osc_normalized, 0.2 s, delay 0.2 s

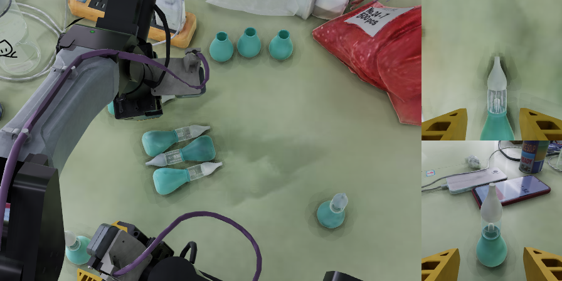R 209 157 71, 46 83 -31, 87 -49 0, 48. L 465 91 52, 30 -13 -94, -95 -9 -29, 39. Camera 58 10 801, 39 -2 -92, -4 -100 0

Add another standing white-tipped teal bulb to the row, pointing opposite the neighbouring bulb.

[0.010, 0.019, -0.013, -0.003, 0.003, 0.001, -0.02, 0.000, 0.000, 0.000, 0.000, 0.000, 0.000, 0.16]
